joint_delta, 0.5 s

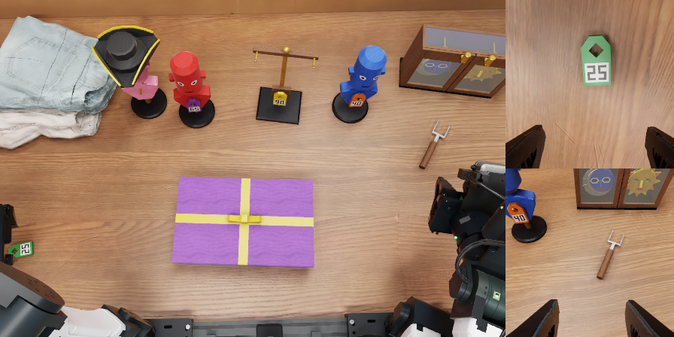R joints -25 35 32 -33 -13 -9, 237 -316 204, 81 -13 -57, -16 -99 0, 41. L joints 54 98 68 -60 1 -44, 178 488 86, 1 -1 -100, 99 14 1, 64. Camera 34 33 899, 33 -1 -94, -2 -100 0

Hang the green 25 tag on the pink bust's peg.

R500500500500499499501 L504526485538491480499
